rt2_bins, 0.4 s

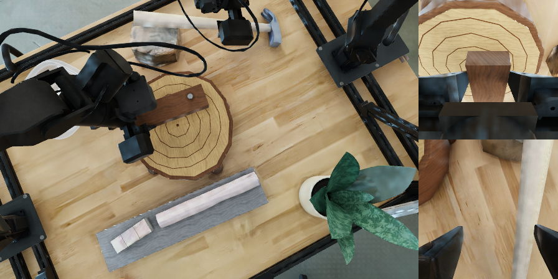R 186 -180 130, 7 27 -96, 95 -31 -2, 58. L 67 56 127, -7 -45 -89, 99 -13 -1, 50. Camera -116 4 712, 13 -7 -99, -46 -89 0

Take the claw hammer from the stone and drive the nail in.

0 149 120 120 116 128 117 68 147 122 99 128 127 125 231
